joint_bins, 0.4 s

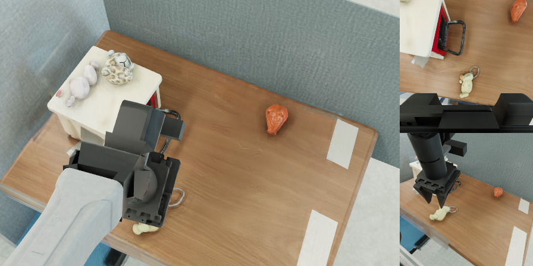R joints 9 66 40 -44 0 -1, 195 30 91, 32 4 -95, 16 -99 1, 42. Camera 1 -162 846, 43 20 -88, 43 -90 0

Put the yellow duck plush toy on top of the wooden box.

128 141 121 148 128 130 222
